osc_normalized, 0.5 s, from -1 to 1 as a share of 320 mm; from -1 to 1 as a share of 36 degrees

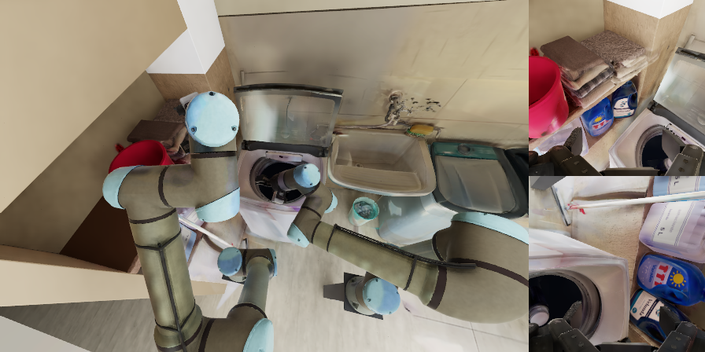R 331 202 327, 20 60 -77, -6 80 60, 87. L 278 331 683, 50 50 -71, 71 -70 0, 88. Camera -57 42 1073, 50 20 -84, 21 -97 -10

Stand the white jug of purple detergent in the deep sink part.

[-0.042, 0.430, -0.060, 0.263, 0.107, 0.050, -1.00, 0.000, 0.000, 0.000, 0.000, 0.000, 0.000, -1.00]
